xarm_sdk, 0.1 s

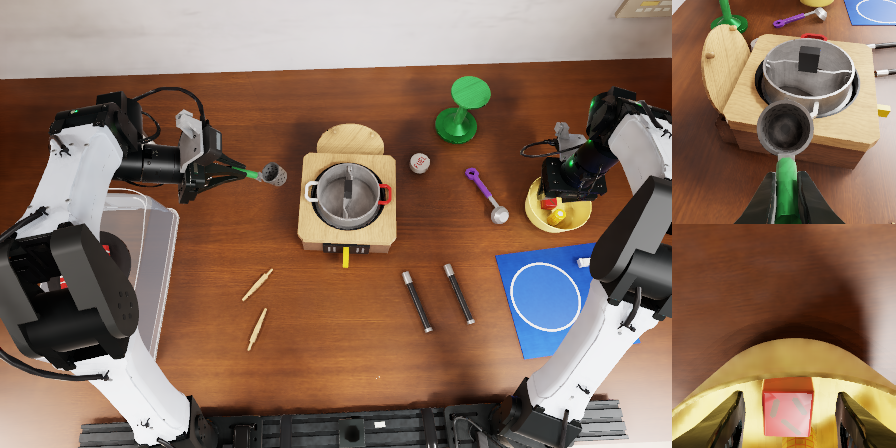R 407 -418 31, 1 0 -100, -12 -99 0, 46. L 407 173 180, 12 -88 -46, -99 -13 0, 11. Camera 67 26 796, 36 -1 -93, -4 -100 0
right.set_servo_cartesian([407.0, -417.9, 30.9, -179.8, -0.3, -6.7])
right.set_gripper_position(411)
left.set_servo_cartesian([407.3, 173.4, 180.2, -180.0, -62.6, -82.5])
left.set_gripper_position(99)

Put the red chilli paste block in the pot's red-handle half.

right.set_servo_cartesian([404.6, -416.7, 27.5, -179.6, 0.5, -6.8])
right.set_gripper_position(405)
left.set_servo_cartesian([407.3, 173.6, 180.1, -179.7, -62.5, -82.9])
left.set_gripper_position(0)
